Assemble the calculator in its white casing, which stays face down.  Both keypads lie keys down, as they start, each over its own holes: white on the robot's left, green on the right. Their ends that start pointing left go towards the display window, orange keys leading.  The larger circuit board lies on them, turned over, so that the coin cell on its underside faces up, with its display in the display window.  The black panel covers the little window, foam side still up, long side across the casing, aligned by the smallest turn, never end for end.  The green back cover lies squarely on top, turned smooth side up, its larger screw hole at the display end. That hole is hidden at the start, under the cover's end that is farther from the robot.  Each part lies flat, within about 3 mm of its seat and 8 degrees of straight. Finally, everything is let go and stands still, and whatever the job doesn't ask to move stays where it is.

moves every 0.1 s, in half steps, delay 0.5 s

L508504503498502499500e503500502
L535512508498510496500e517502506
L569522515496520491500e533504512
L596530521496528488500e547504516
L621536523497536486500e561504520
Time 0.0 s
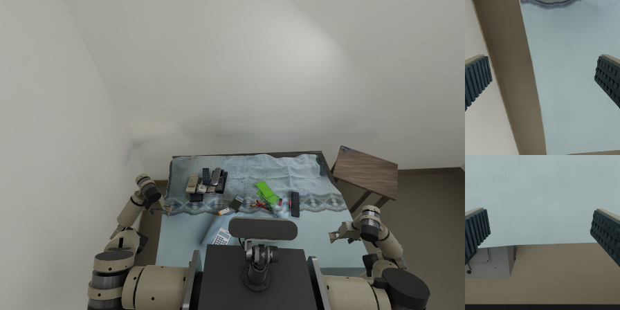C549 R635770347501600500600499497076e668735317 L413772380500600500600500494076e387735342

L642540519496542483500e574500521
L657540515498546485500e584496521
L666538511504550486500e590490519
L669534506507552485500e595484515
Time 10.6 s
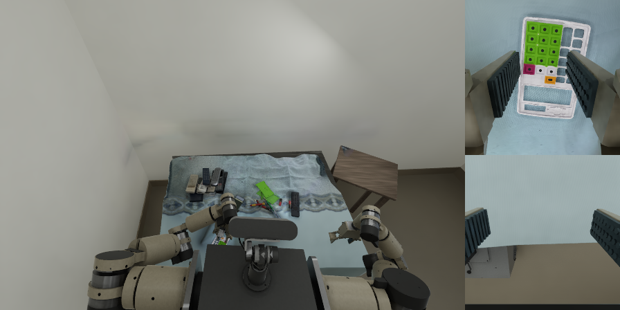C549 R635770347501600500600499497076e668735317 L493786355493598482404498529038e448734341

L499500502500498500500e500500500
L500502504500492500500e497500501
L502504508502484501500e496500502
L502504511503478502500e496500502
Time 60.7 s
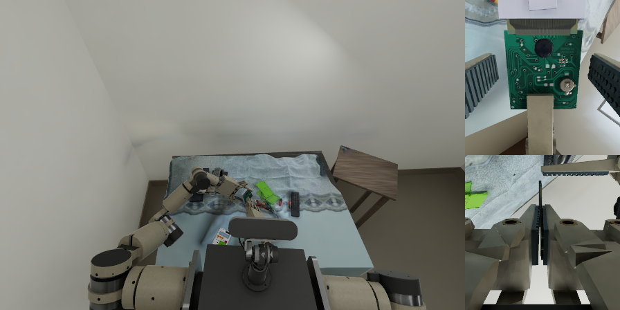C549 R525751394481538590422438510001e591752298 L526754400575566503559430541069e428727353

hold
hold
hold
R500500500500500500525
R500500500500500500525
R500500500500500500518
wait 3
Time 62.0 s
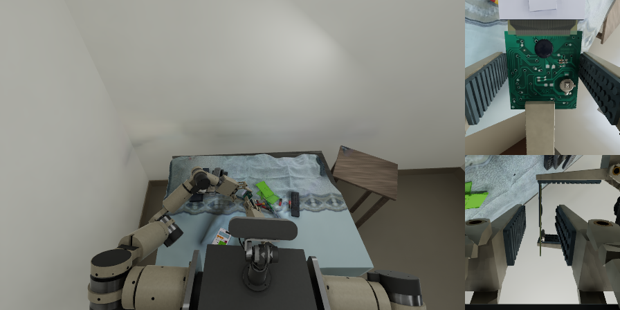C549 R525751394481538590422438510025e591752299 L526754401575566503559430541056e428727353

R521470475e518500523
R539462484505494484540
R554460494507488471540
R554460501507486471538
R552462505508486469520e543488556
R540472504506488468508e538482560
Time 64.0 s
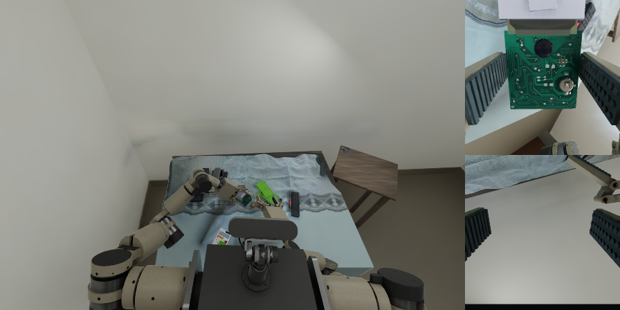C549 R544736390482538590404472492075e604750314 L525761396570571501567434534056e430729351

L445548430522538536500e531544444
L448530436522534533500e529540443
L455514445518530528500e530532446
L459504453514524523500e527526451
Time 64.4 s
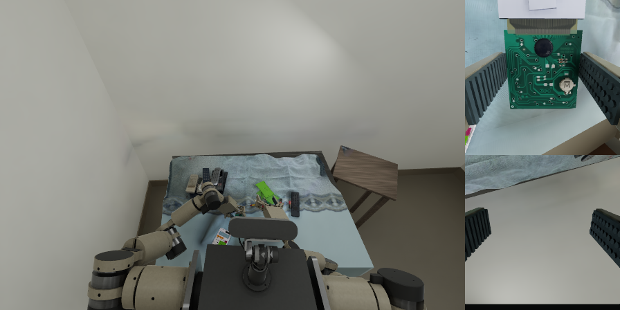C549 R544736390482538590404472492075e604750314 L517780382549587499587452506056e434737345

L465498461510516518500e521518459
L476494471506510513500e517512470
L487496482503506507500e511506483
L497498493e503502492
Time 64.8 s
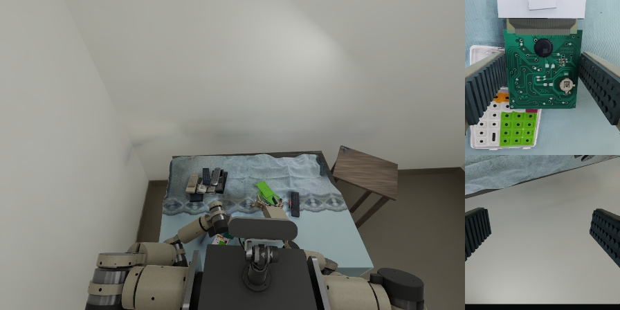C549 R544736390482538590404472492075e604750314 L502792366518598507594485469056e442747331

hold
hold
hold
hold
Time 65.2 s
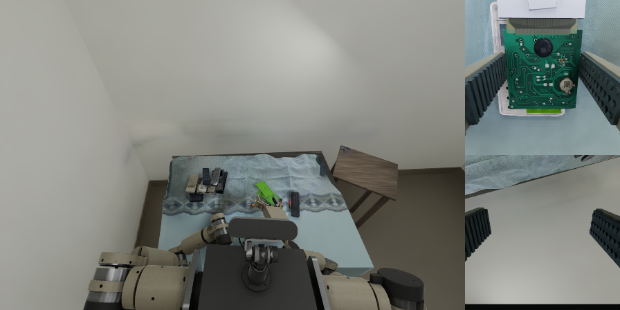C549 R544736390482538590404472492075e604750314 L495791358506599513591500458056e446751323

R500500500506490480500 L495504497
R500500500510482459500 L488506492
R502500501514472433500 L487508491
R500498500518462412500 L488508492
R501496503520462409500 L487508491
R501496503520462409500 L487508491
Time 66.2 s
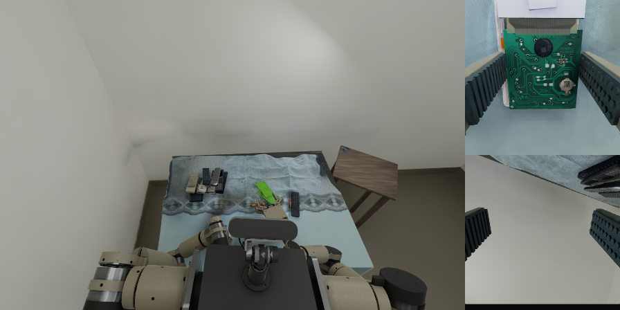C549 R544736390481539590412533467075e609744324 L492793356506599513590500457056e444753321

R501496503516470430500e504484512 L500504500
R502496501511480450500e497508493 L500502500
R499502497505490477500 L500502500500498500514
L498500499500498500506
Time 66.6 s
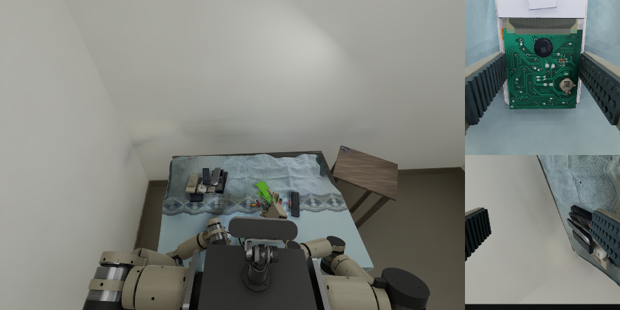C549 R544736390481538590462582457075e612738330 L491794355506599513590500457056e443755320

hold
hold
hold
hold
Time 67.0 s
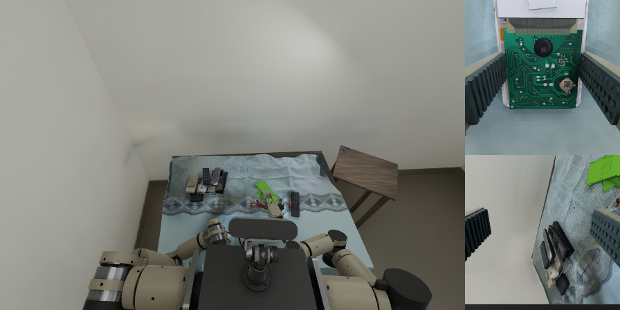C549 R544735391481538590524591466075e614733335 L491795355506599513590500457058e442755320

hold
R502496504502494485500 L500496500
R502492508505488470500 L500490500
R503480514506488468500e498494503 L502480501
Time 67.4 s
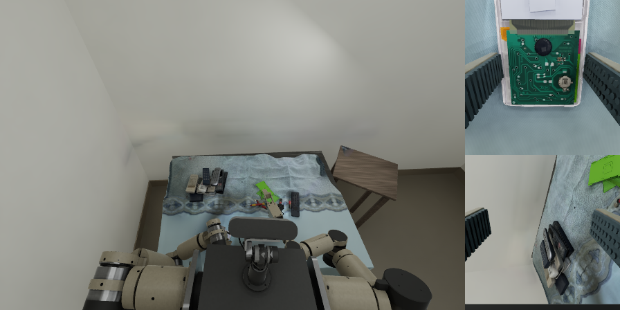C549 R544736390481538590524591467075e614733335 L491795355506599513591500458063e442755320

R506472520508486469500e498500499 L502470501
R505470525507486471500 L502462508500500500512
R508466529506488468500 L502458515500500500512
R507470523505490477500e490506494 L501464517500500500509
R505474518502494485500e491508492 L501472517
R504488509501498491500 L501486510
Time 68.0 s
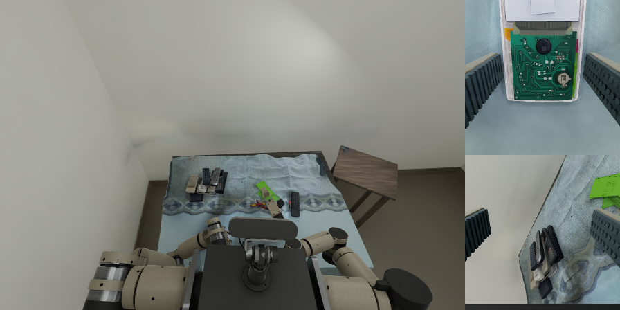C549 R544732393481539590546585473075e614730337 L490792355506599513591500458063e444754321

L501496503e492496512
Le492498509
hold
hold
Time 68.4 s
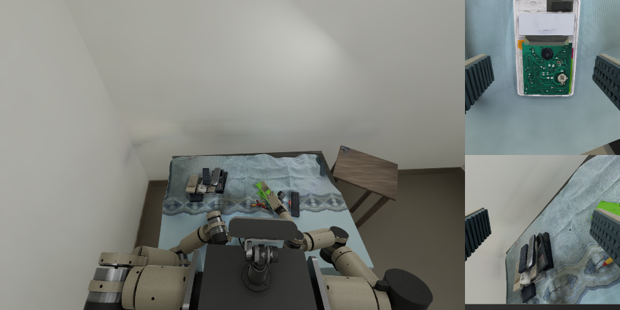C549 R546726398481539590564574482075e614730337 L491784358505599513591500458074e447750324

hold
hold
hold
R499502502501498498500e503500499
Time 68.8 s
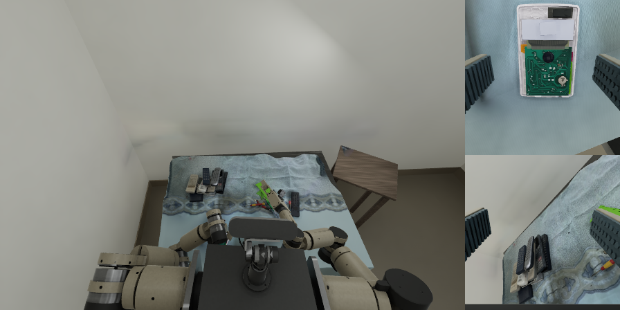C549 R546725399481539590566573482075e613730337 L491783359505599513591500458074e447749326

R493510507499496494500e503502499
R488522511496494488500e500500500
R484532518497490482500e503500499
R480540523495486478500e503502499
R480550528493484474500e503502499
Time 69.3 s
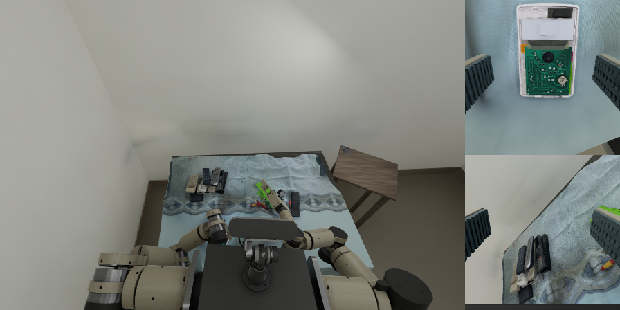C549 R546725399481539590566573482075e613730337 L491783359506599513591500458074e447749326

R480556532494482472500e503502499
R480564535492478471500e504504498
R482572536492476471500e504504498
R486576536492476471500e503502499
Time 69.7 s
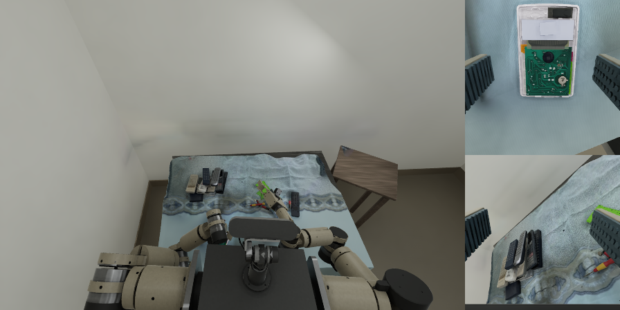C549 R543731402480543588575564486075e613730337 L491783359505599513591500458074e447749326

R491578540491476473500e500502500
R496578540492474476500e501502498
R500576538493474477500e501502498
R505574541494476480500e500500500
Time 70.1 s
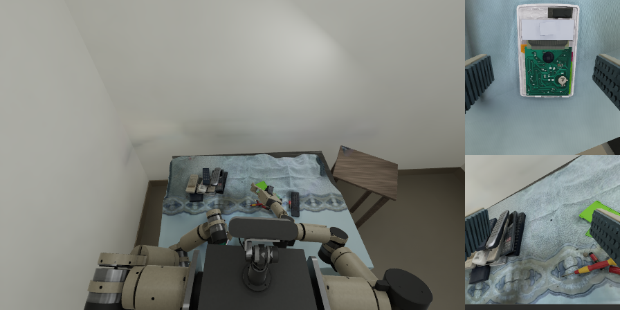C549 R538742408477552583588548494075e613730337 L491783359505599513591500458074e447749326

R507570540495476482500e501502498
R515564540497476486500e503502499
R519558541499478490500e506504499
R525552542504482490500e504504498
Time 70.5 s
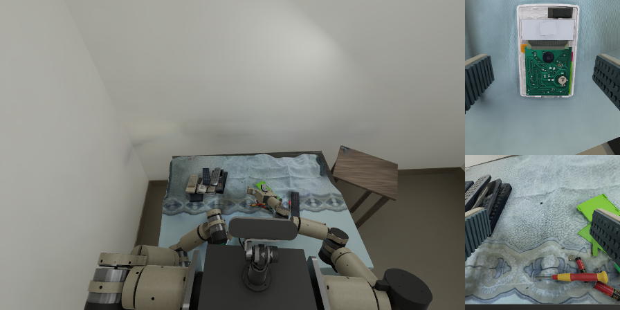C549 R535760417473562574595528511075e614731336 L491783359505599513591500458074e447749326

R529546540505484492500e503502499
R534538540504486493500e503502499
R536530540506490494500e501502498
R534524536509492496500e503502499
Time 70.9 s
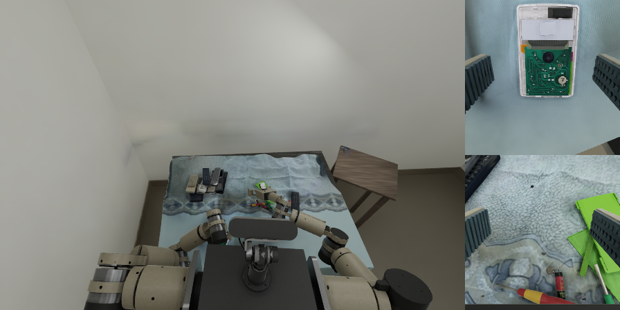C549 R537777427468569565594514532075e614731336 L491783359505599513591500458074e447749326

R533522533509492496500e503502499
R532518528508494495500e500500500
R527510522507496497500e500500500
R521506516505498496500e500500500
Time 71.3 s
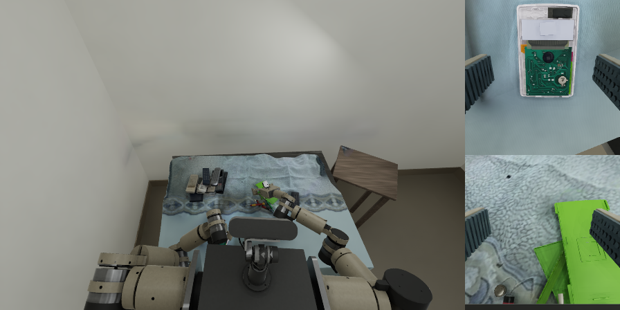C549 R543786435464569563590508542075e614732336 L491783359505599513591500458074e447749326

R512504510e498500499
R504502505e500500500
hold
hold
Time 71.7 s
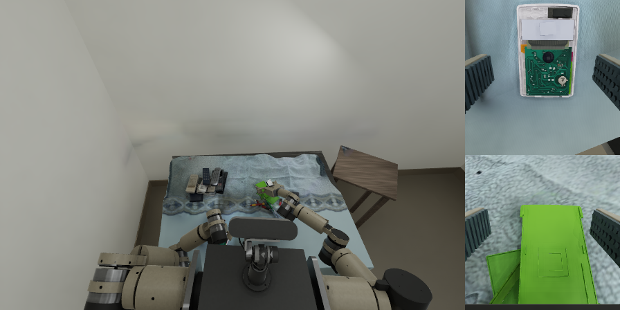C549 R550790442462565565588502548075e615732336 L491783359505599513591500458074e447749326

hold
hold
R498508499502498501500
R495516497502494501500
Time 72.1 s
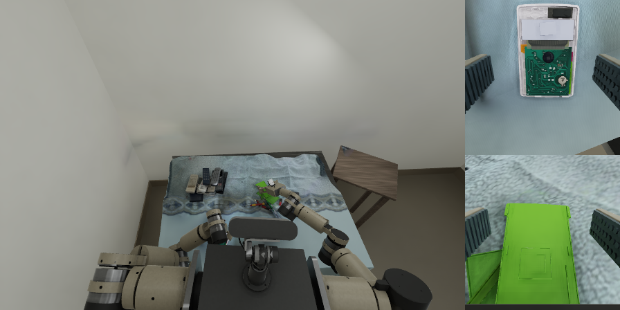C549 R552792444463565566587500549075e614732336 L491783359505599513591500458074e447749326

R498516496
R500510500
R500508500
R500506500e507492507
R500504500e509490508
R503502502
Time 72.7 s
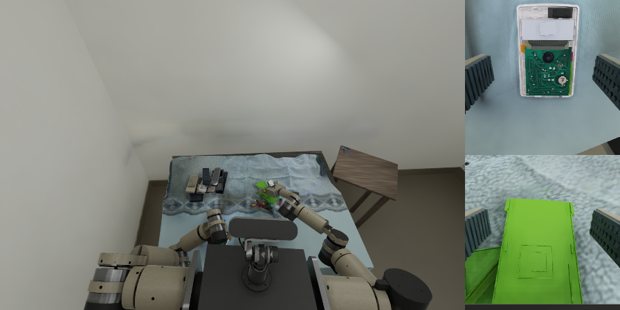C549 R552794444461564566586500551075e614732336 L491783359505599513591500458074e447749326

R500502500500500500474
R500500500500500500474
R500500500500500500482
R500498496500500500489
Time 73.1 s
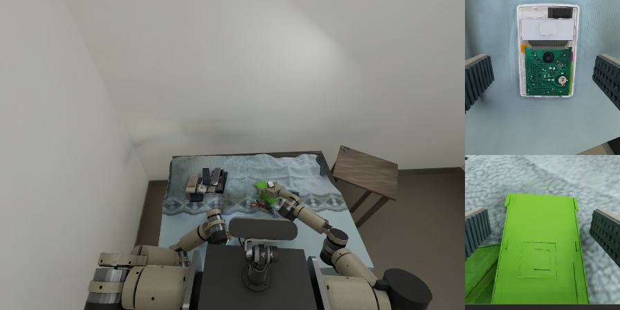C549 R552795444461564566586500551075e614731336 L491783359505599513591500458074e447749326

R500496496500500500489
R503500499500500500489
R500496500500500500508
R500492500
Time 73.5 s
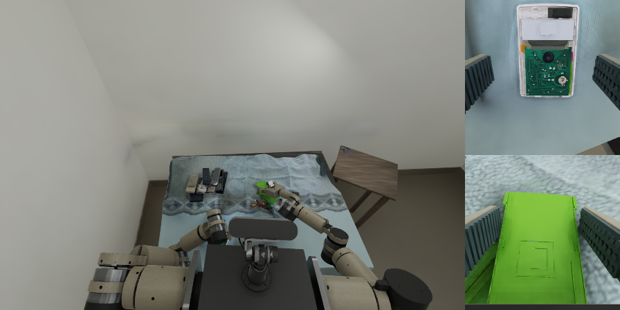C549 R552795444461564566586500551062e615731336 L491783359505599513591500458074e447749326

R500486500
R500480500
R495474497500500504500
R488468492498502506500
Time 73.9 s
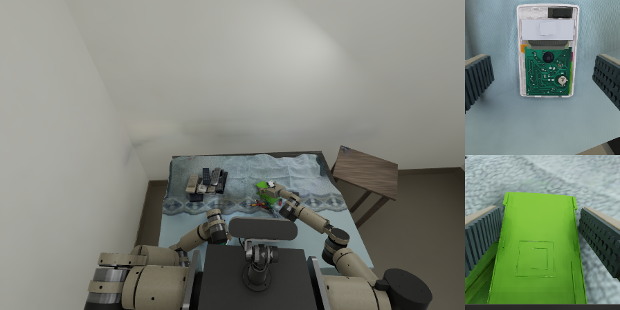C549 R552795444461564566586500551062e616731336 L491783359505599513591500458074e447749326

R488468492497502505500
R487468491496500507500
R487468491497500508500
R485472493497502508500
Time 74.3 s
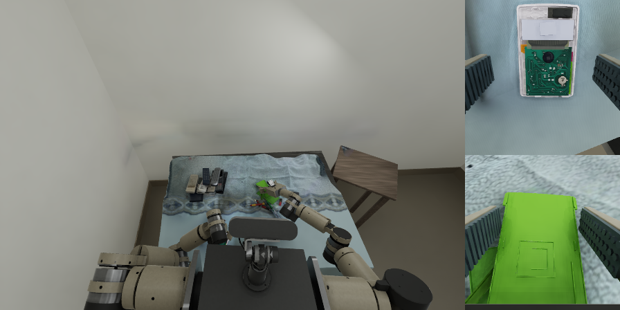C549 R552791443460564566586501551062e618731337 L491783359505599513591500458074e447749326

R487480491496502507500
R487484491498500506500
R493492496
Re493508496
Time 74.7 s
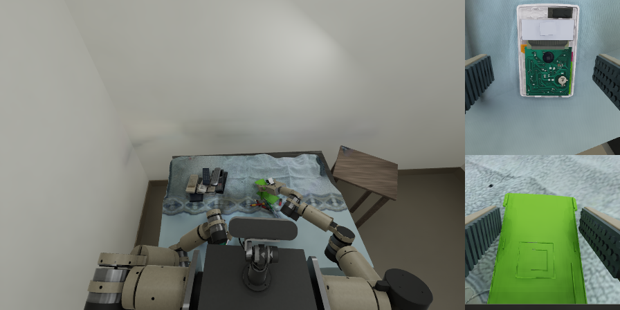C549 R549785442458564565586505550062e621730338 L491783359505599513591500458074e447749326

Re493506496
hold
hold
hold
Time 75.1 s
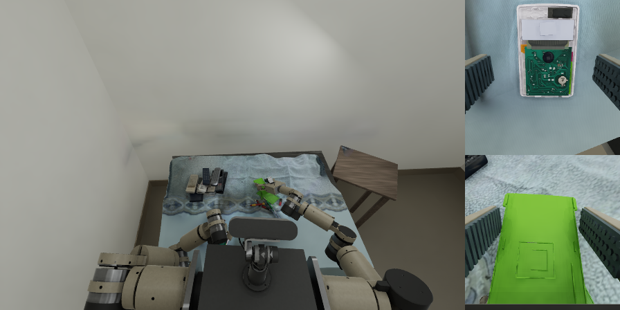C549 R546780440455563564586511549062e622730338 L491783359505599513591500458074e447749326

hold
L506502502499498497500e497502501
L520504506497492486500e492504502
L536504514495484475500e485506502
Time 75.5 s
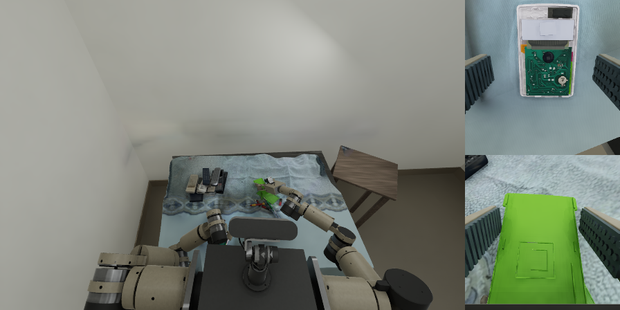C549 R546780440455563564586511549062e621731337 L491783359505599513591500458074e447749326

L552502523491478466500e480508502
L561492534489472457500e476508504
L564478545486464451500e472508503
L562464559484460447500e467510503
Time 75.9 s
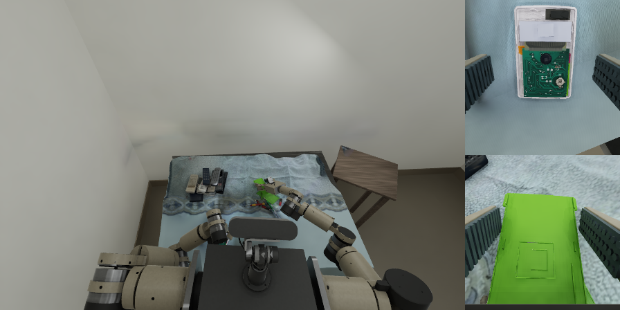C549 R546780440455563564586511549062e621731337 L491783359506599513591499458074e447749326

L554446572486458444500e466510502
L539430584487456442500e464510501
L523420591486458444500e467508500
L505414589488462448500e471506501
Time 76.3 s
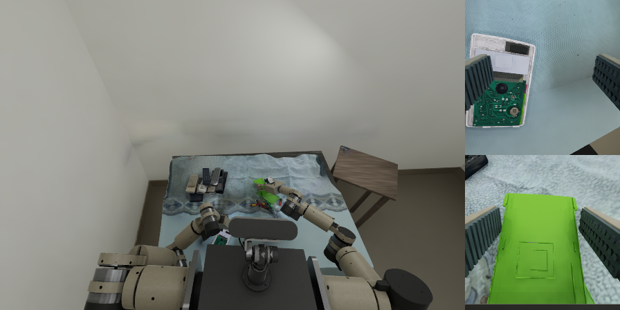C549 R546780440455563564586511549062e621731337 L505781365536593509592466480074e442751327

L491414585490464453500e472506499
L483424572493470460500e477504499
L482442555495480471500e484504499
L487470532498488485500e492500502
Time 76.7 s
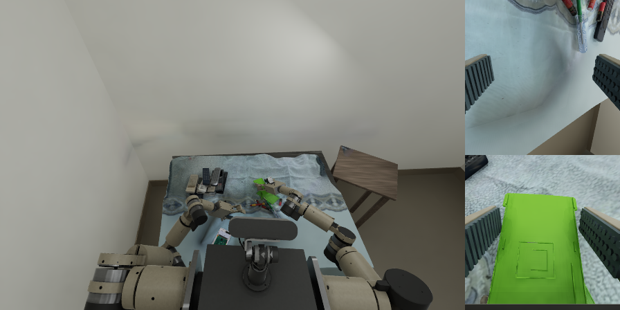C549 R546780440455563564586511549062e621731337 L517767383569570518569428513074e434753327

L494490510500496496500e497502498
hold
hold
hold
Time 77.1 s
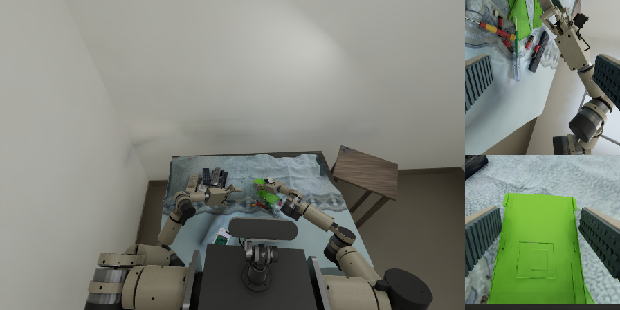C549 R546780440455563564586511549062e621731337 L515749400583545533535412532074e429754327

hold
R481500488494502510500e498504496
R431498456481506538500e492524483
R380486421466510571500e485548464
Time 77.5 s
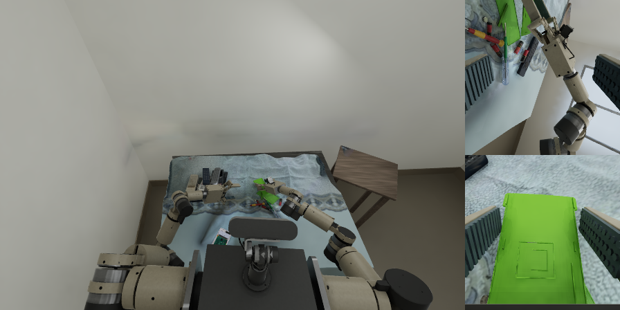C549 R546780440455563564586511549062e621731337 L514747402584541536530411533074e428754327

R362462400450516596500e481564448
R373432402437524609500e475570434
R409410423432528613500e472568425
R456404450432528611500e475562420
R498416477439526596500e476550426
R522440495454522572500e480536438
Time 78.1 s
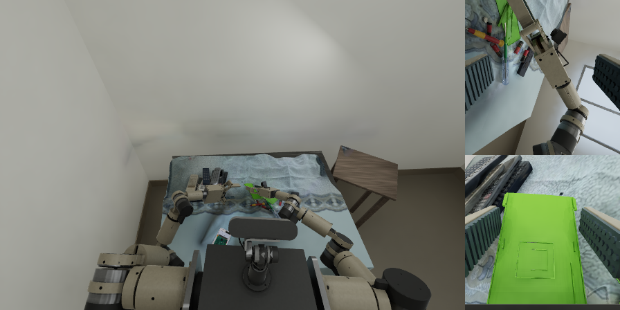C549 R531778430440555557580544541062e619736333 L514747402584541536530411533074e428754327

R522470500472514544500e489520462
R510492499490506515500e497508486
hold
hold
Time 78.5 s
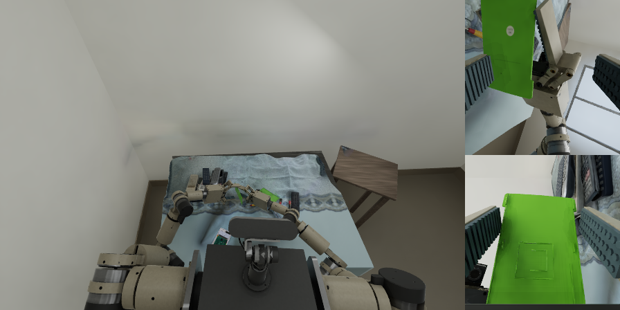C549 R511757413417513555505599485062e613751316 L514747402584541536530411533074e428754327

hold
hold
L514504504e510498499
L537514509499498502500e526494500
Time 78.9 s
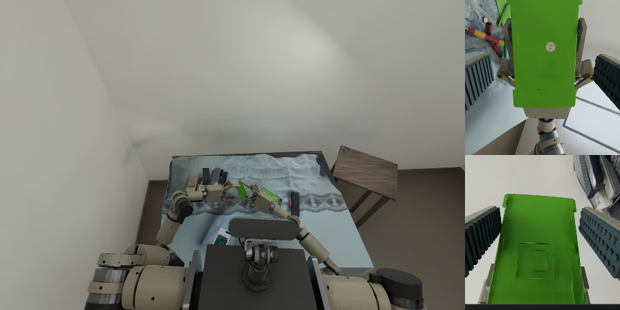C549 R515751413421501561477592469062e611756309 L514747402584541536530411533074e428754327

L539514506500496504500e529494499
L519504500e514496500
L504500500
hold
hold
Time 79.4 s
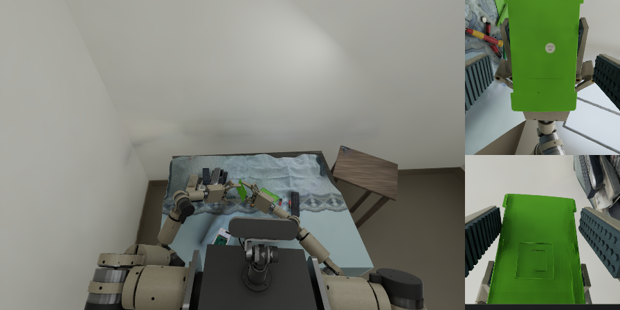C549 R515751412421501561477592469062e611756309 L516748403584542536530411534074e430754327

hold
L500500500498502499483
L500500500498502499483
L500500500500500500488
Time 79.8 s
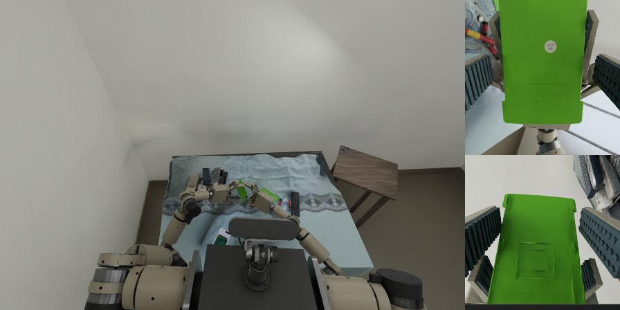C549 R515751412421501561477592469062e611756309 L520749404582543537531411534074e433753327

Le485502505
Le484500506
hold
R500500500500500500514 L500500500500500500506
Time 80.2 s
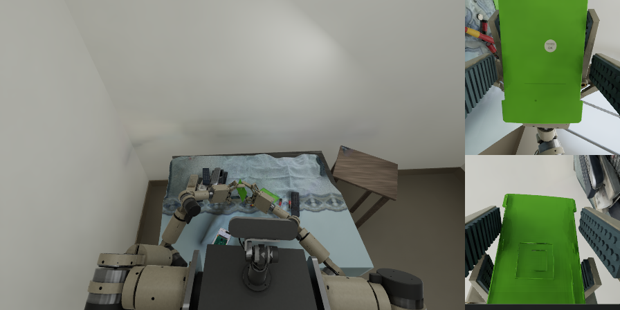C549 R515751413421501561476592469062e611756309 L520749404583543536531411534066e432753328

R500500500500500500514
R506502502500500500510
R511504502
R517506504
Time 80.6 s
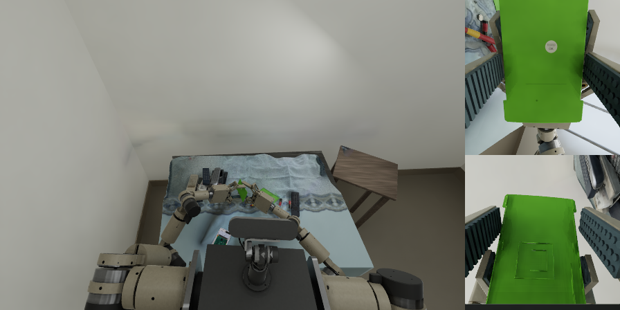C549 R515751413421501561476592468062e611756309 L520749404583543536531411534062e431753328

R521510504e536496514
R523498505e533498512
R526488504
R541474503
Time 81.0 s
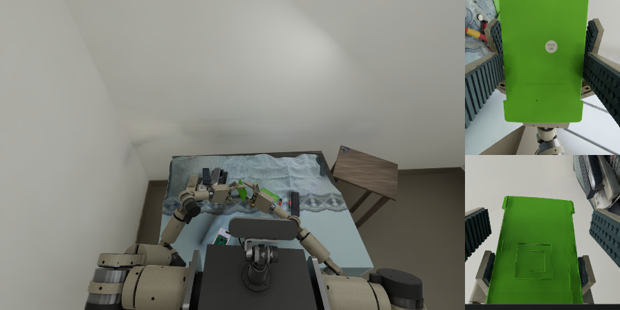C549 R515751413421501561476592468075e612756309 L520749404583543536531411534062e431753328

R555464499
R559462500
R559462500
R546470499
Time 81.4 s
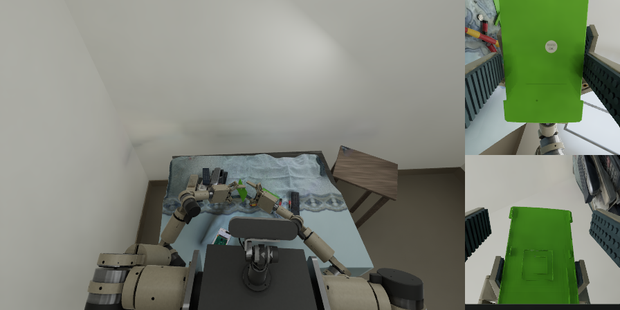C549 R519752413421501561477592468075e617755311 L520749404583543536531411534062e431753328

R533478500
R518488502
R504496500
hold
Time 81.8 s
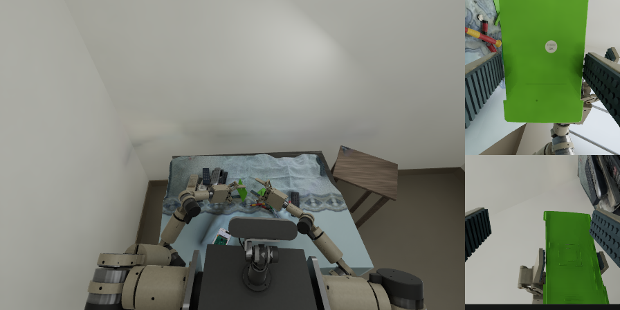C549 R532744413421501561477592468075e624757309 L520749404583543536531411534062e431753328

hold
hold
L503512492501502506500e501502498
L508542469504512519500e508502495
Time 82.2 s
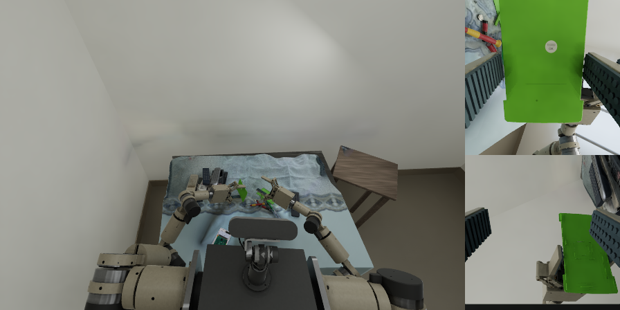C549 R537740413421501561477592469075e628757309 L520749404583543536531411534062e431753328

L512576444508522536500e517502492
L509600423512530548500e524502489
L495612407516540557500e527502487
L477612402516546565500e533500485
L459598408517546566500e536498485
